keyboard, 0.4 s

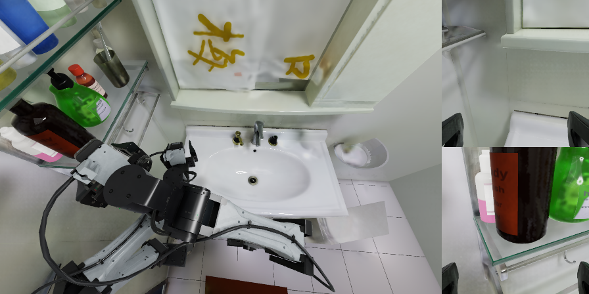R -274 299 139, -87 5 48, 48 -1 88, 87. L -182 513 311, -18 2 98, 98 2 18, 79. Camera 828, -3 86 50, 100 4 0

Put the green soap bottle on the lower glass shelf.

R> d1 s1
